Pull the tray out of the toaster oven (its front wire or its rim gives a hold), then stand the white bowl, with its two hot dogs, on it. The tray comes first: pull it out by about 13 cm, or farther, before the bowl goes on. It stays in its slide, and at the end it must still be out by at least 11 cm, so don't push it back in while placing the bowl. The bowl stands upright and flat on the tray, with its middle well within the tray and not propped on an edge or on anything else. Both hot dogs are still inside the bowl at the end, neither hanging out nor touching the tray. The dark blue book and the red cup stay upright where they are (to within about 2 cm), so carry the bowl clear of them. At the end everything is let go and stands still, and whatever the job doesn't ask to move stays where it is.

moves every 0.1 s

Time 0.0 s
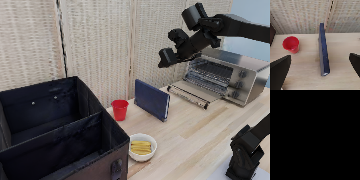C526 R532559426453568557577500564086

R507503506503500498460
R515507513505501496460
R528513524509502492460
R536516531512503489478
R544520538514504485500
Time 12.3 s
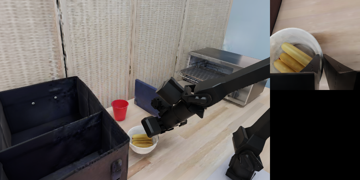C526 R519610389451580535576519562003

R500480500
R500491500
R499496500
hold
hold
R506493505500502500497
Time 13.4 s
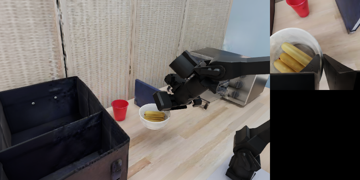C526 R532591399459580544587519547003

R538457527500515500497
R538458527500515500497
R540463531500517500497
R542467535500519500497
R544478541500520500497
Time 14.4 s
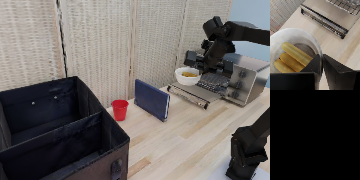C526 R573573441497580560596518480003

R541509556500521500497
R540509556500521500497
R539508557501520500497
R539508557501519500497
R538508557500519500497
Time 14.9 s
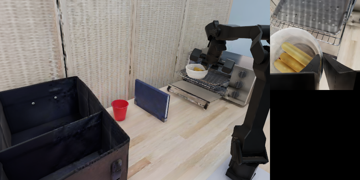C526 R593578469518580557584518448003

R538508557500519500497
R536511550500516500497
R535514544500514500497
R533517534500510500497
R530519527500507500497
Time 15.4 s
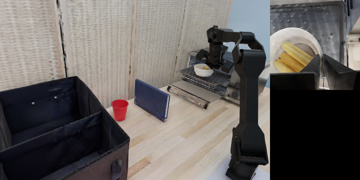C526 R610587491532580550568517429003

R523519519500504500497
R517517514500503500497
R509514507
R503512503
R500507501
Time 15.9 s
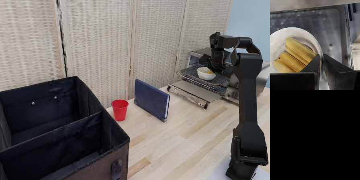C526 R616593496534580549566517427003

R499503500
R499503500
R499503500
R499502499
R499502499
R499502500
hold
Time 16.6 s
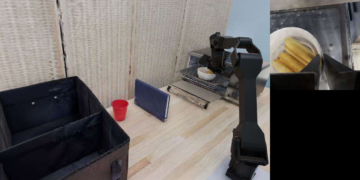C526 R616594496534580550566517427003

hold
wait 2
R500500500500500500514
R500500500500500500513
R500500500500500500512
R500498500
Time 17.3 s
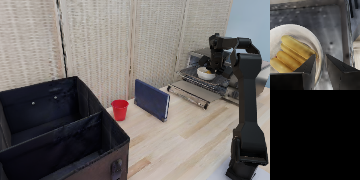C526 R616595496534581549566517427015

R499486496
R499477492
R493465484
R488460479
R488467480
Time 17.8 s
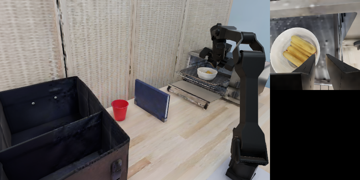C526 R612581490534580549566517427015

R492476485
R496490493
R499496498
hold
hold
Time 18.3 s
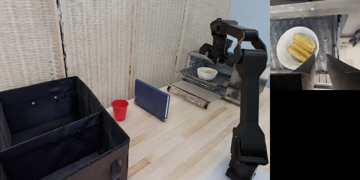C526 R611577487534580549566517427015

hold
hold
hold
hold
hold
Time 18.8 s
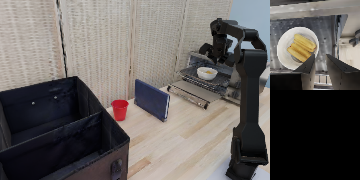C526 R611577487534580549566517427015

hold
hold
hold
hold
hold
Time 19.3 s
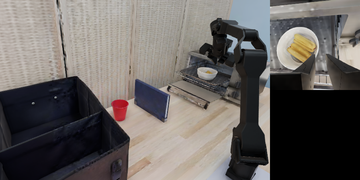C526 R611577487534580549566517427015

done
